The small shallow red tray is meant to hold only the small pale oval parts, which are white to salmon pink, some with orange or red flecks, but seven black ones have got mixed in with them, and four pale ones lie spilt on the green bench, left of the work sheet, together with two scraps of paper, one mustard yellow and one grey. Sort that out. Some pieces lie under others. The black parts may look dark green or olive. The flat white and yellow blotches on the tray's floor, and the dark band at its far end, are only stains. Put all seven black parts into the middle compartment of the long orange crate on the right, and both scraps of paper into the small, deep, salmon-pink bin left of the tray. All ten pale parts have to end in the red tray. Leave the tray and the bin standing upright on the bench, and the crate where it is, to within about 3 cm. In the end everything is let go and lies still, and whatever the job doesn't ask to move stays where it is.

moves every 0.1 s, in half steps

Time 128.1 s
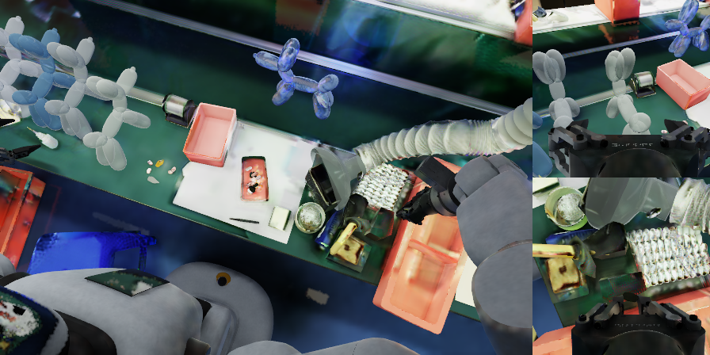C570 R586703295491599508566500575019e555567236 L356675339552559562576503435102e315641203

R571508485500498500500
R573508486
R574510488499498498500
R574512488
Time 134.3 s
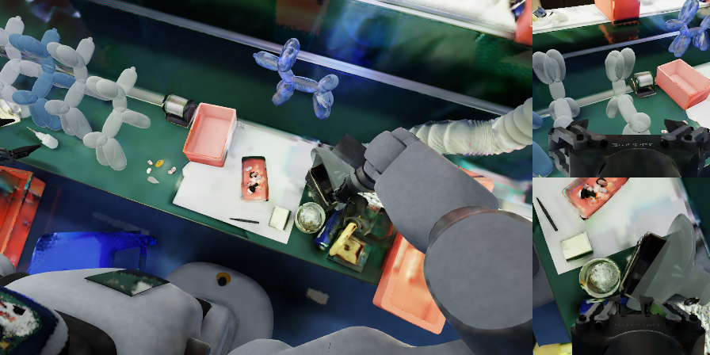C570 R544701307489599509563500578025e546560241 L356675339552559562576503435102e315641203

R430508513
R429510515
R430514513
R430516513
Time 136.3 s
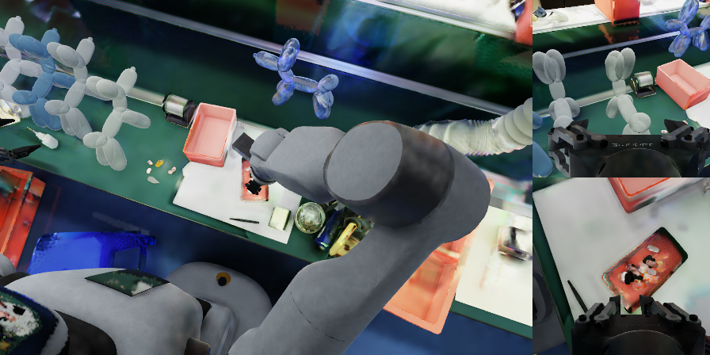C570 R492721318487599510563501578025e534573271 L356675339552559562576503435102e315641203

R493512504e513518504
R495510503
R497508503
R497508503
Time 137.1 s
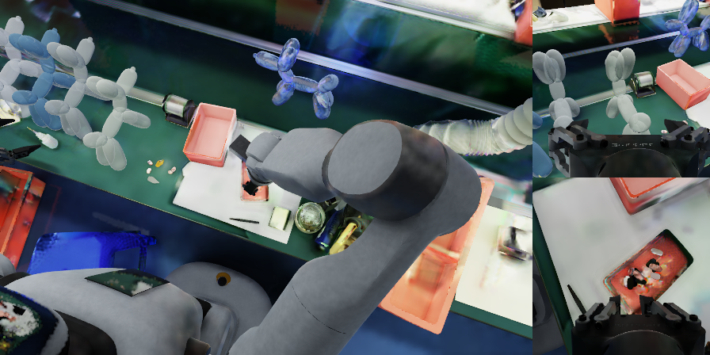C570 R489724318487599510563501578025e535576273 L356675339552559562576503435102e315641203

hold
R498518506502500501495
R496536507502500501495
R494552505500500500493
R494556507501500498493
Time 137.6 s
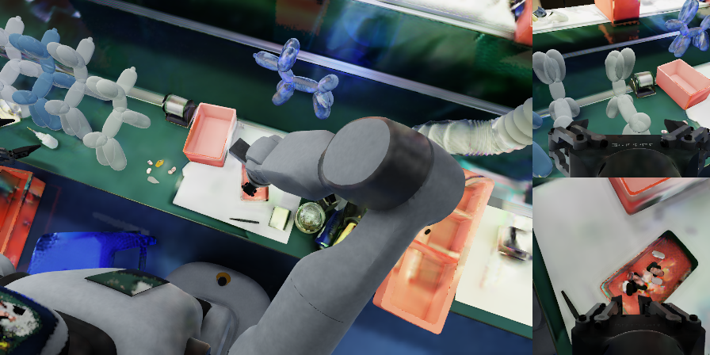C570 R488731320486598511563500578020e535582277 L356675339552559562576503435102e315641203

R496548505501498498495e515552521
R498540501e521548512
R497528503
R498520501
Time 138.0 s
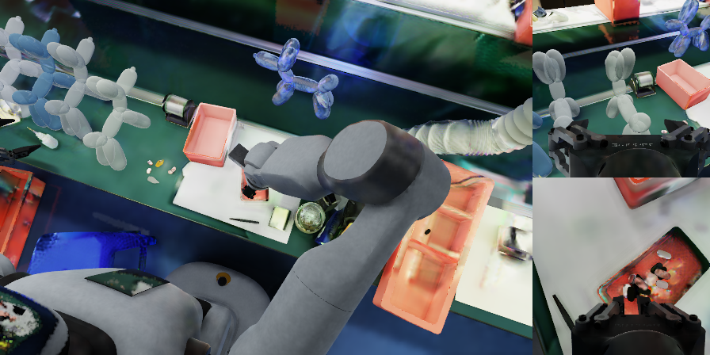C570 R488738320487599511562500578018e537590280 L356675339552559562576503435102e315641203

R499510502500500500495
R500504500500500500495
R498502499500500500493
R499502498500500500494
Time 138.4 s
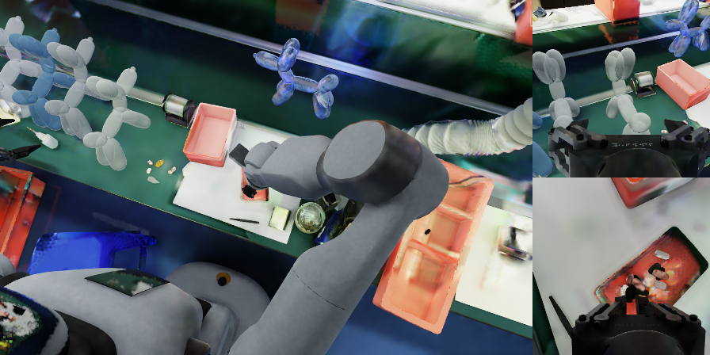C570 R488739321487599511563499578013e537590280 L356675339552559562576503435102e315641203

R497502497499500502495
R497502497499500502495
R499502498498500499495
R499502498498500499495
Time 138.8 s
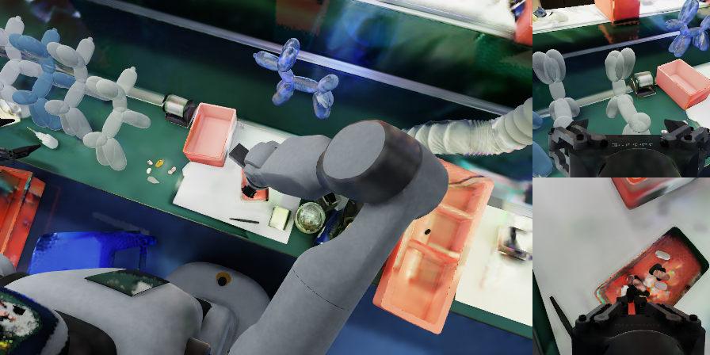C570 R488739321487599511563500578009e537591280 L356675339552559562576503435102e315641203

R499502498500500500495
R499502498500500500495
R501480498500500500506
R501458498
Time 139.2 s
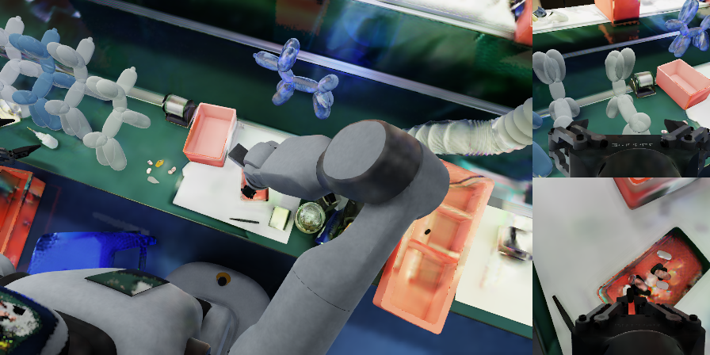C570 R487737320487599511562500578009e537589279 L356675339552559562576503435102e315641203

R513440498500496500500e516456465
R527436493500490500500e518450459
R538438490500488500500
R545442490501486498500
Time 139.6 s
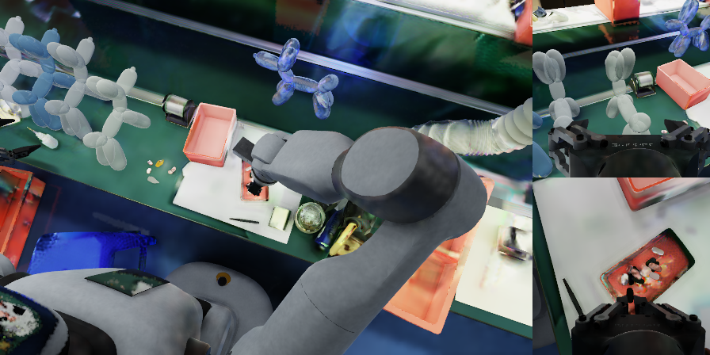C570 R492725318485599509556501583009e540580272 L356675339552559562576503435102e315641203

R542450491502488499500
R538454490502490501500
R523474494e495472480
R510490501e488484497
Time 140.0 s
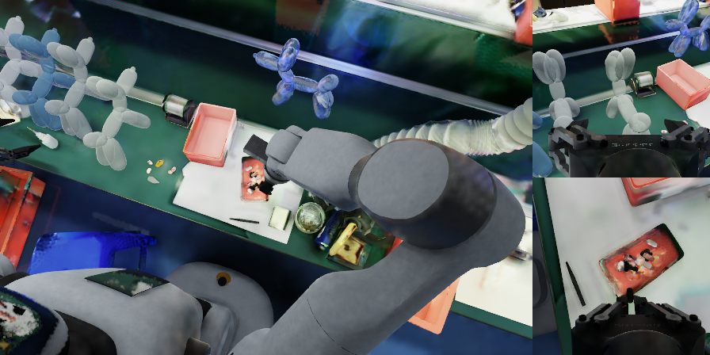C570 R498718317484598509551500586009e541573265 L356675339552559562576503435102e315641203

R504498499
R502498499
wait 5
R520488497
R537476494499502498500
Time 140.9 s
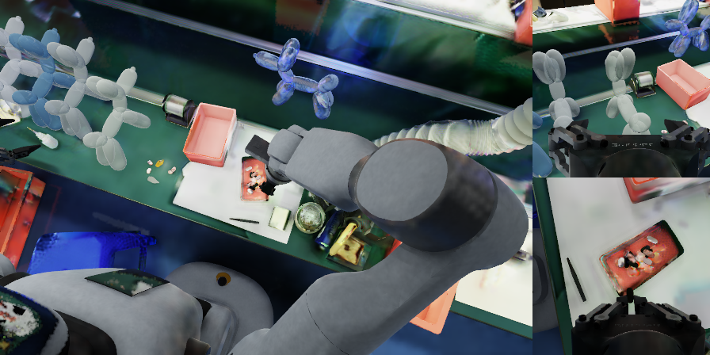C570 R500717316485599508551500586009e541571264 L356675339552559562576503435102e315641203

R552468494
R557466491
R562466489500504500500
R562468489e503470459
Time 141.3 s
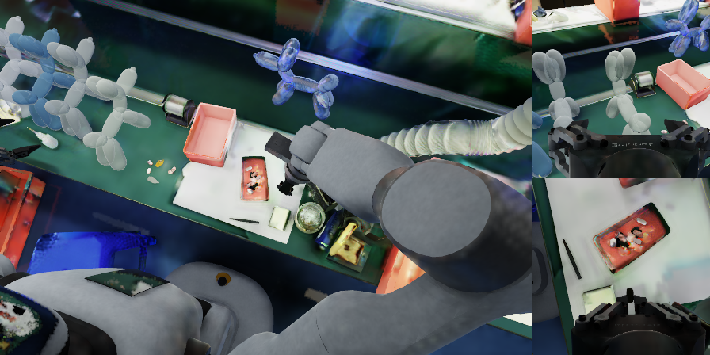C570 R510711314486599508552501585009e544567256 L356675339552559562576503435102e315641203

R562470489e500472463
R568472488501504498500
R567476490
R567478490
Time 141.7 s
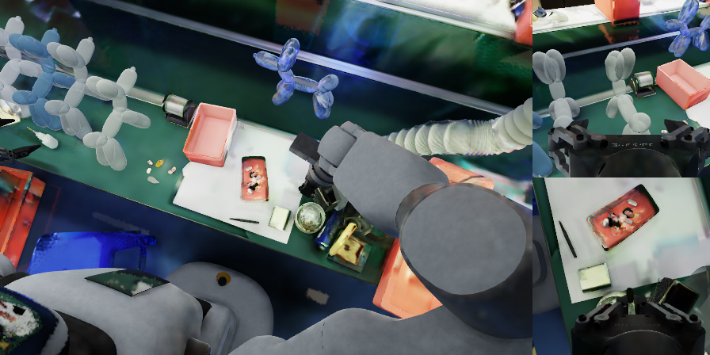C570 R523706311486599508553501585009e545563249 L356675339552559562576503435102e315641203

R568482488501504498500
R568484488
R567488486
R571490485501504498500
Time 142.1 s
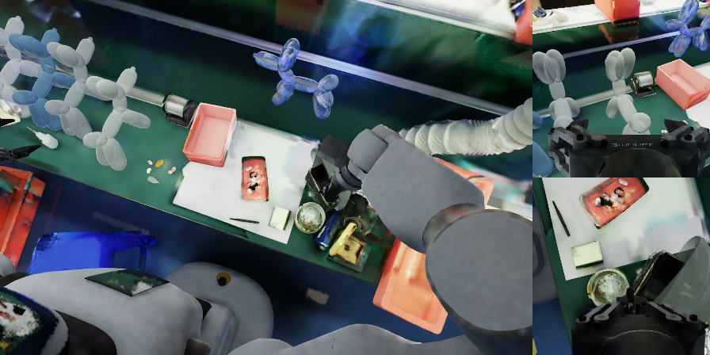C570 R538702307487599508555501584009e548562242 L356675339552559562576503435102e315641203

R571494485
R569496485
R570498483500504500500
R570498483
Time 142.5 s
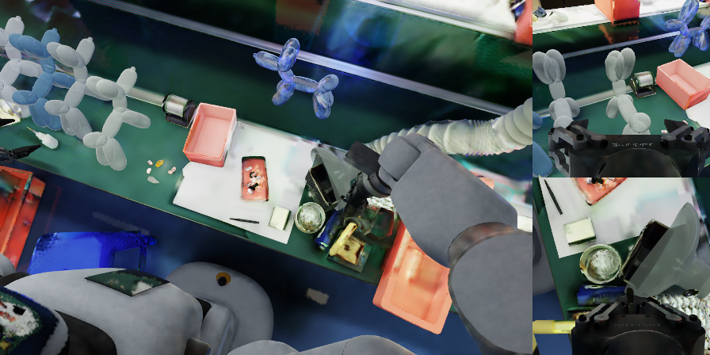C570 R551702303488599507556501583009e551563237 L356675339552559562576503435102e315641203

R571500485501504498500
R571500485
R570502483501504498500
R571502483
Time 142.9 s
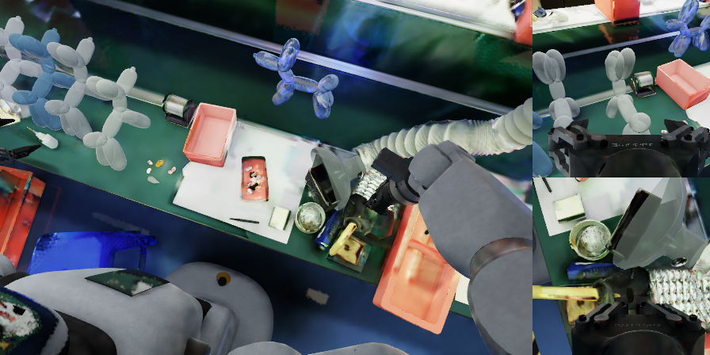C570 R565702300489599507557500582009e554564234 L356675339552559562576503435102e315641203

R570502481
R572502481500504500500
R570506481
R572506481499504498500
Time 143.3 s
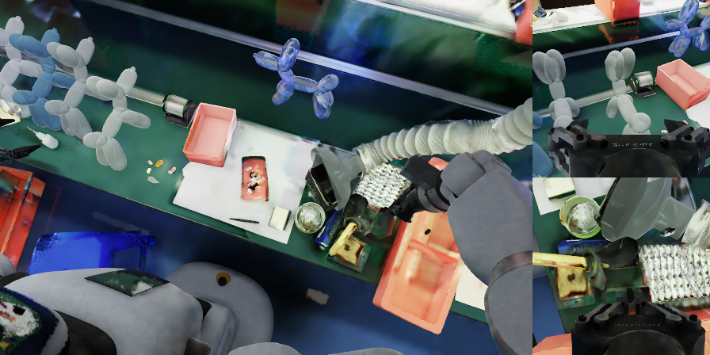C570 R577702296489599508558500581009e557567232 L356675339552559562576503435102e315641203

R570508481
R570508481
R571510479499504498500
R571510479
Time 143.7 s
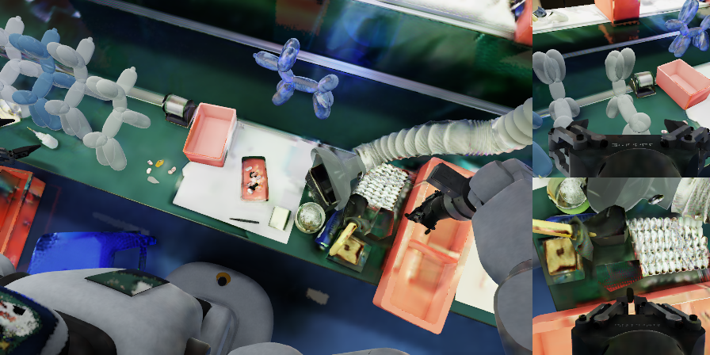C570 R592704292491599507560500580009e561571231 L356675339552559562576503435102e315641203

R571512479
R571514477500504500500
R569522478
R566530480499504498500
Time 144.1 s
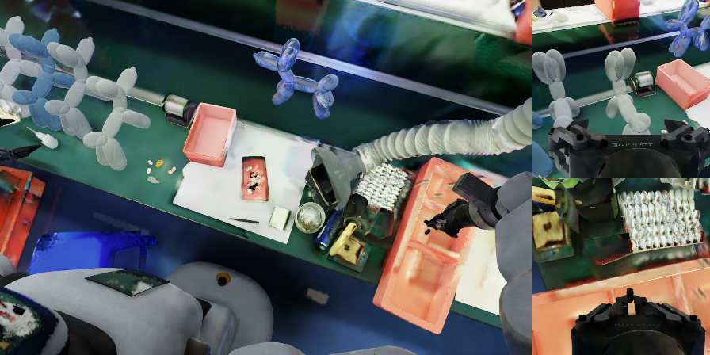C570 R605707288491599507562500579009e565577231 L356675339552559562576503435102e315641203

R555544483
R546552486
R534562489
R528564491
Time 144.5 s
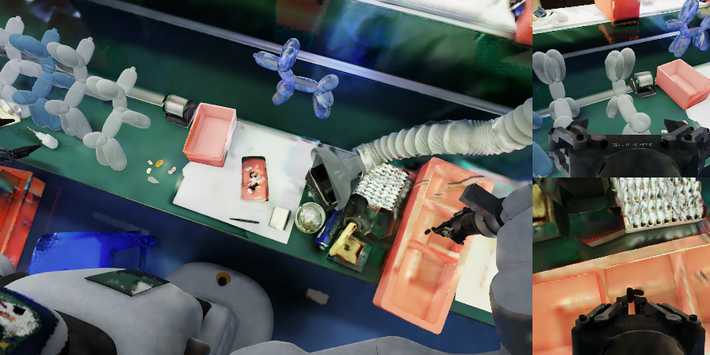C570 R613716286492599507562500578009e568585234 L356675339552559562576503435102e315641203

R514542494
R507536496
R506536502
R503540497
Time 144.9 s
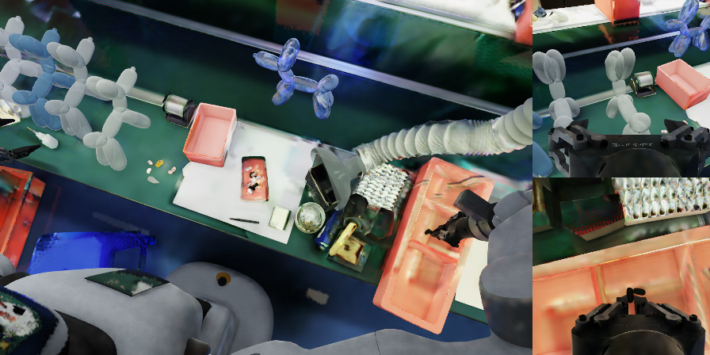C570 R614725285492599506562500578009e570591237 L356675339552559562576503435102e315641203

R505530497
R504524499
R502520501
R502518501
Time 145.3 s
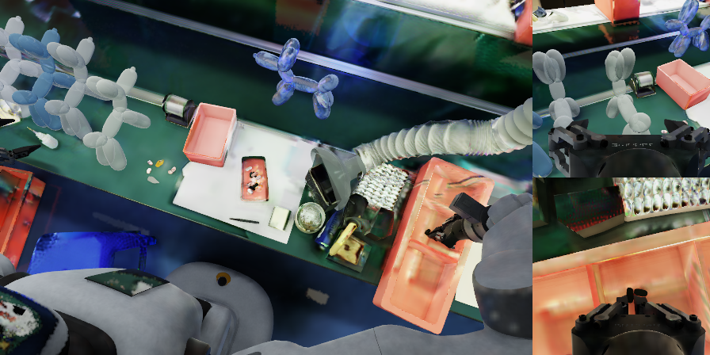C570 R615731285492599506562500578009e571595239 L356675339552559562576503435102e315641203

R502514501
R502512501
R502512501
R502512501
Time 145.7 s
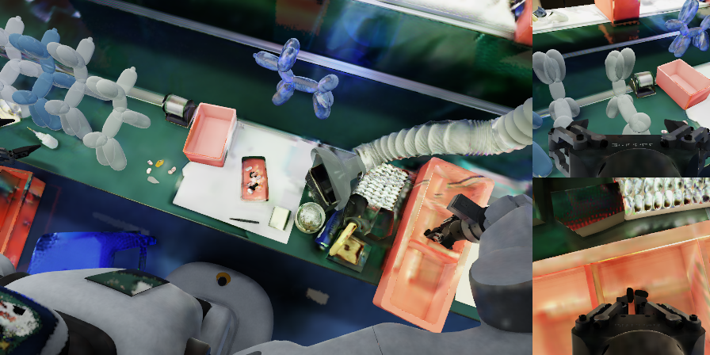C570 R615733285492599506562500578009e571596239 L356675339552559562576503435102e315641203

R502512501
R502508501500502500523
R500502500500502500523
R502500501500500500517
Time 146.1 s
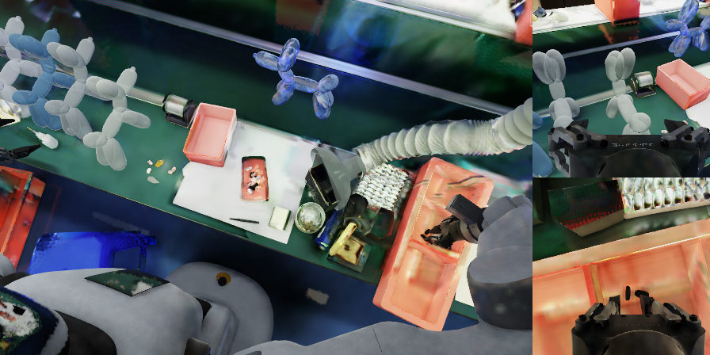C570 R615734285492599506563500578026e571597240 L356675339552559562576503435102e315641203

R500500500500500500505
hold
hold
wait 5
R500480500
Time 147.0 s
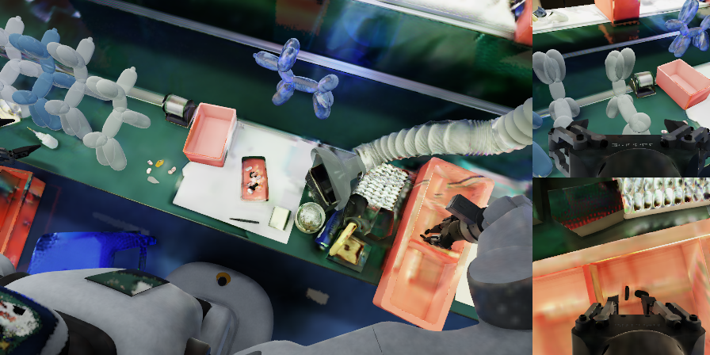C570 R615734285492599506563500578030e571597240 L356675339552559562576503435102e315641203

R502458501
R500440500
R496434499
R489432503
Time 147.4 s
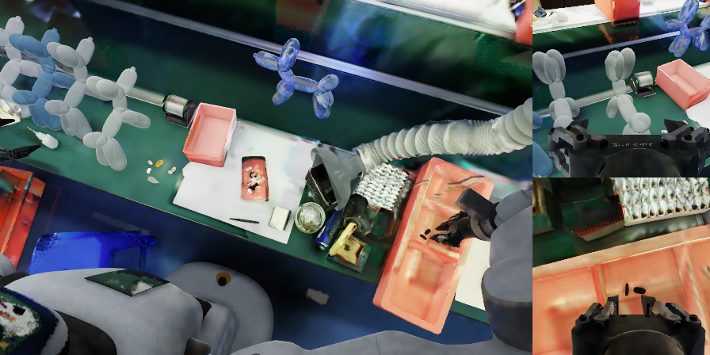C570 R614722285492599506563500578030e569589236 L356675339552559562576503435102e315641203

R483432508
R470438510500496500493
R462442510500494500493
R451454513500492500494
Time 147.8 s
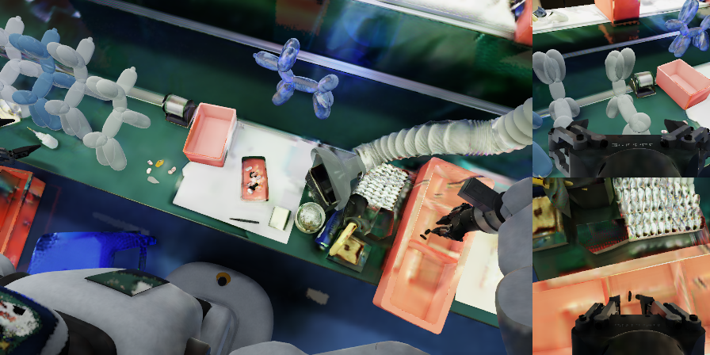C570 R609711287492599506561500579026e566581233 L356675339552559562576503435102e315641203

R446462515502490501500
R437474517501490502500
R437482517499492502500
R434488518499492502500
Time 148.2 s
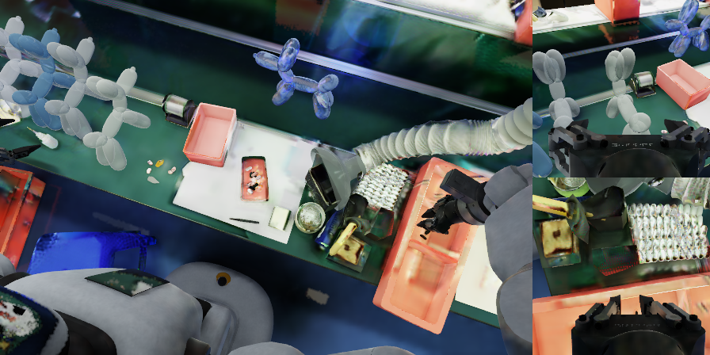C570 R596705290490599506556500583024e562573231 L356675339552559562576503435102e315641203

R431488522500492500500
R429490521500492500500
R429490521501490502500
R432492520501490502500
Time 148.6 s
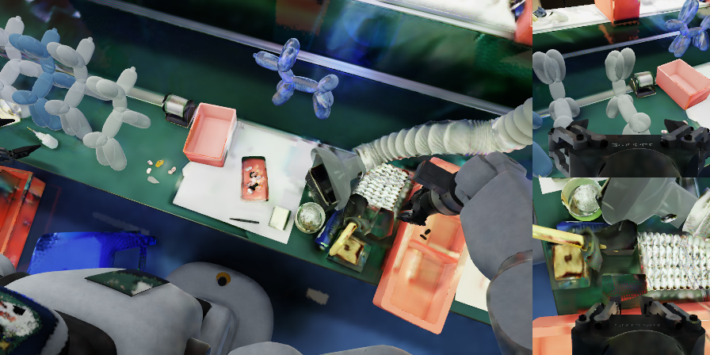C570 R582703295490599506551500586024e558569233 L356675339552559562576503435102e315641203

R432494520499492502500
R432496520499492502500
R432496520502490501500
R432496520502492501500
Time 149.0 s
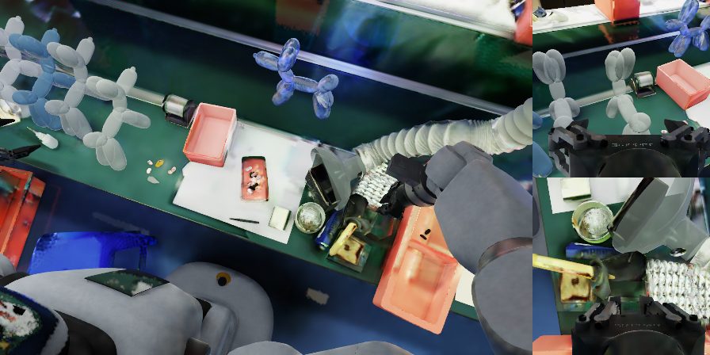C570 R571702298489599506546500589024e555566235 L356675339552559562576503435102e315641203

R430496519499492502500
R432498518499490502500
R432500518500490500500
R430500517499492502500
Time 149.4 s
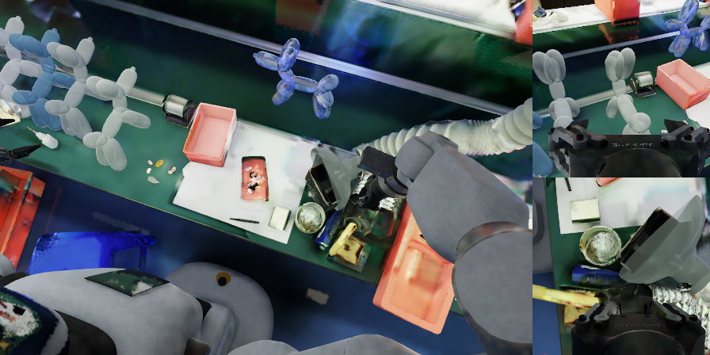C570 R555702303488599505541500591024e551563238 L356675339552559562576503435102e315641203

R430500517499492502500
R432502518500492500500
R430502517499490502500
R430504517499490502500
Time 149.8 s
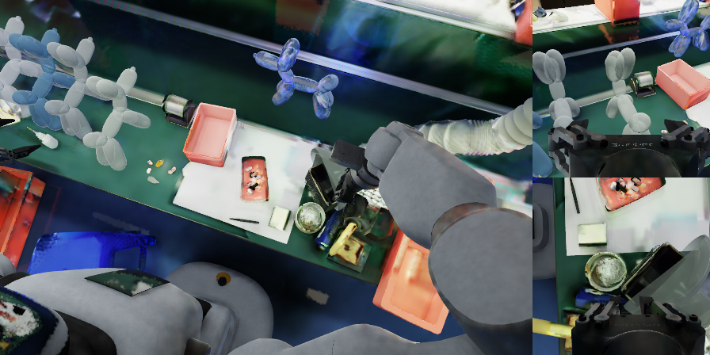C570 R543702306487599505536500593024e548562242 L356675339552559562576503435102e315641203

R434506518500492500500
R432508518499492502500
R432510520499492502500
R436514521500490500500
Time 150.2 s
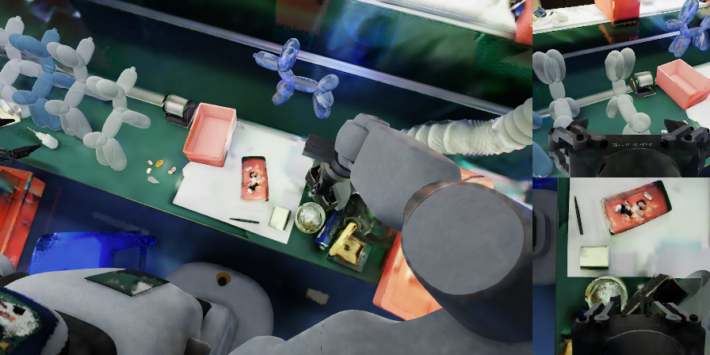C570 R528703311486599504530500595024e544562249 L356675339552559562576503435102e315641203

R434516520500490500500
R434518518499492502500e489516537
R436520519499492502500e492518535
R438524522499492502500
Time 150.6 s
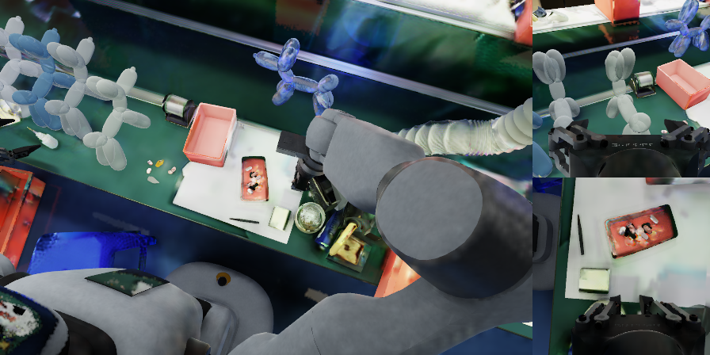C570 R515707315485599503524500597024e541565256 L356675339552559562576503435102e315641203

R439524524499490502500
R439526524500492500500
R441528525502492501500
R441530523499490502500e502540538
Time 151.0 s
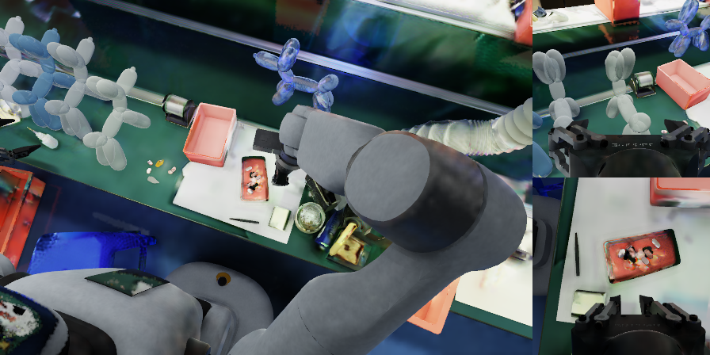C570 R503712320485599503518500598024e537569265 L356675339552559562576503435102e315641203

R445530524499492502500e509546534
R462518516
R471518513500496500500
R473520515500496500500
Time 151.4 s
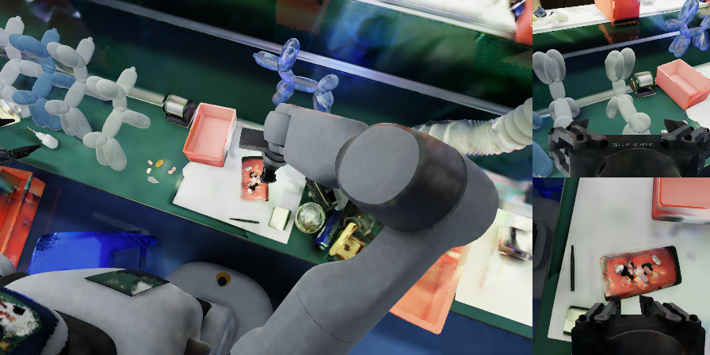C570 R496716323484599502515500599024e537574270 L356675339552559562576503435102e315641203

R469522512500496500500e511536518
R478516510502496501500e522536511
R479516507
R490514505
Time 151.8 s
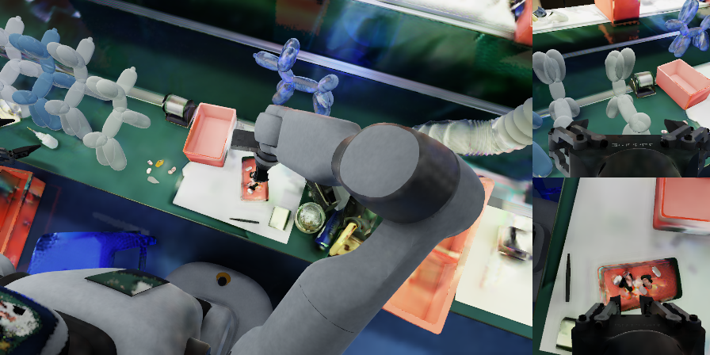C570 R491720325483599502512500599024e539580273 L356675339552559562576503435102e315641203

R494514505
R493512504500498500500e515524504
R493510504e518526503
R491510504
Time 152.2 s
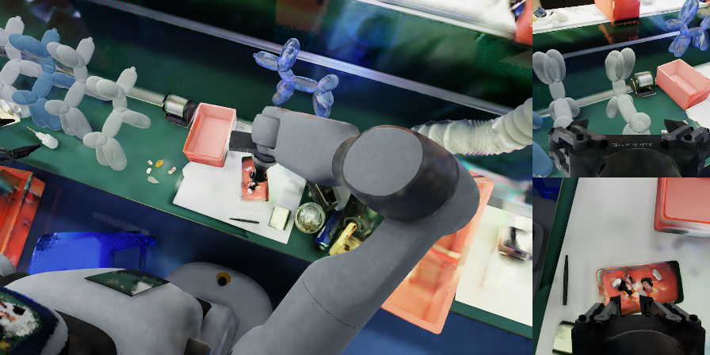C570 R490722325483599502511500599024e540584274 L356675339552559562576503435102e315641203

R494510505499498502500
R497508503
R498504501
Re506508500
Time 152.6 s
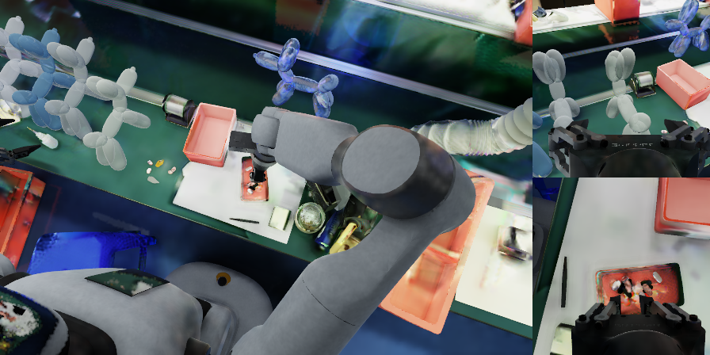C570 R489723325483598502510500599024e540585275 L356675339552559562576503435102e315641203

Re506508500
hold
hold
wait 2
R498520499500500500495
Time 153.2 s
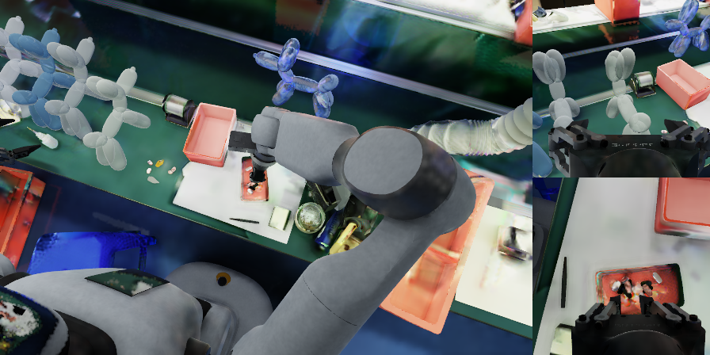C570 R489724326482598502510500600024e541587275 L356675339552559562576503435102e315641203

R496538501500500500495
R492552500500500500493
R489556501501500498493
R492550500499500498495
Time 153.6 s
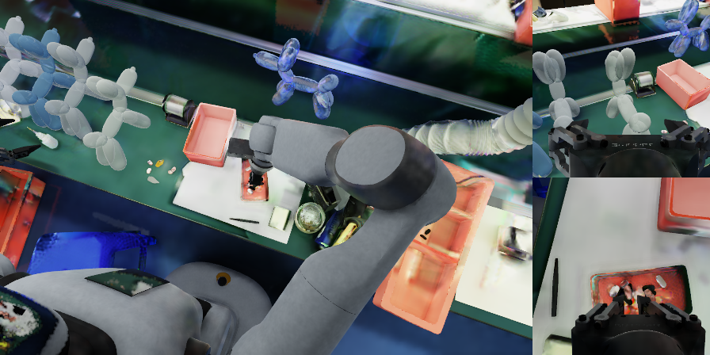C570 R487734326483598502510500599017e540593279 L356675339552559562576503435102e315641203

R494542500e507542512
R497528503e513536506
R492520500
R498510501502500501495
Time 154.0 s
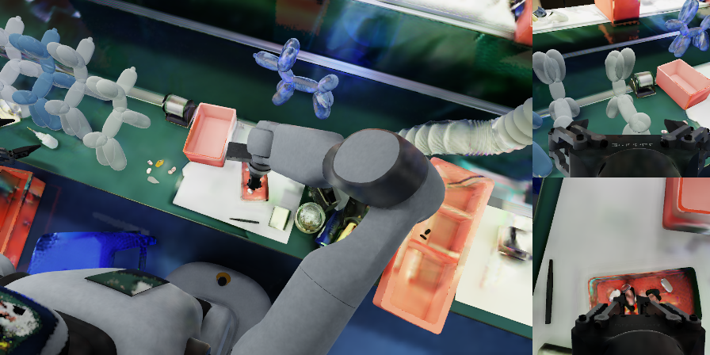C570 R486739326483599502510500599016e541599281 L356675339552559562576503435102e315641203

R500504500502500501495
R499502498500500500494
R499500498500498500494
R500500500500498500495
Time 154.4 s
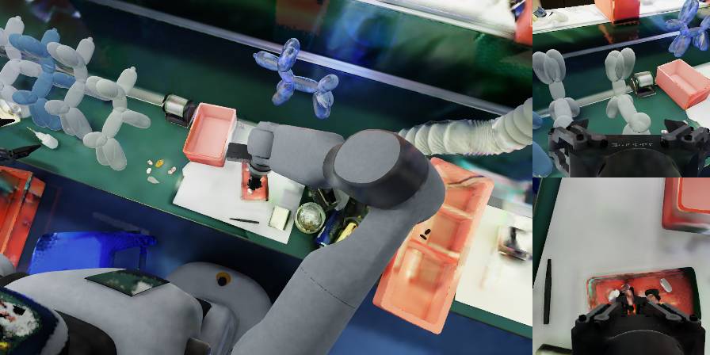C570 R486739326483599502510500599010e541599281 L356675339552559562576503435102e315641203

R500500500500500500495
R500500500500500500495
R500500500500500500495
R503486505500500500506
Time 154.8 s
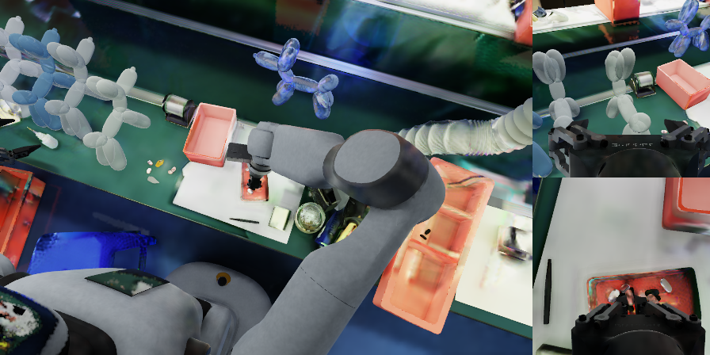C570 R486739326483599502510500600010e541599281 L356675339552559562576503435102e315641203

R505472512
R513478535
R517490555
R522498562
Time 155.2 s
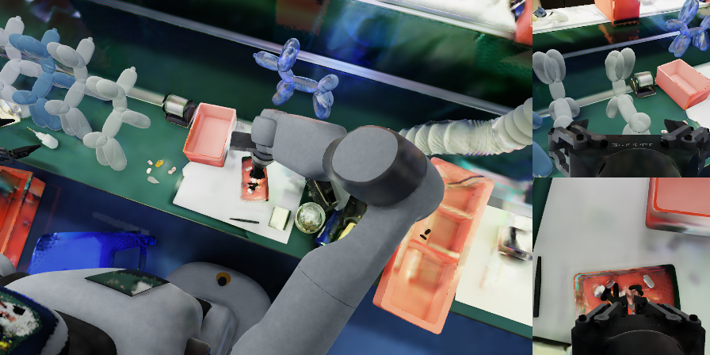C570 R488736332483598502510500600010e540598281 L356675339552559562576503435102e315641203

R522500561e499528510
R520506547e504534507
R512510539
R507518521
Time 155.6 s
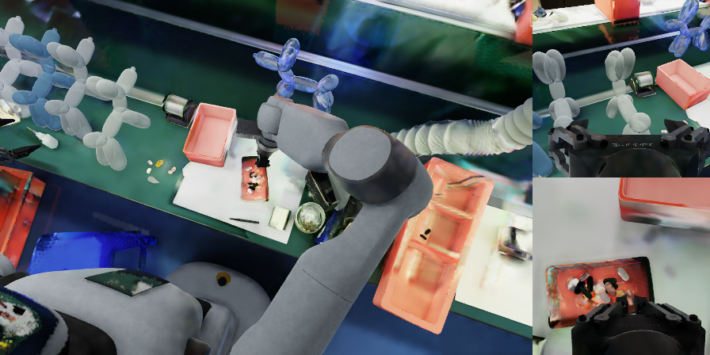C570 R492737341483599502510500600010e540603283 L356675339552559562576503435102e315641203

R503522511
R499516502500500500514e508524500
R502506501500500500507e509516496
hold
